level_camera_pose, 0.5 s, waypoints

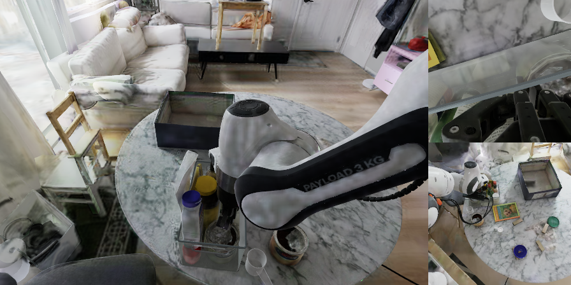R 62 531 327, 0 100 -1, -40 -1 -92, 11. Camera 597, 3 63 78, 100 -5 0
R516633332500600499460499408011

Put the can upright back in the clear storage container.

R516634332500600500460500408025
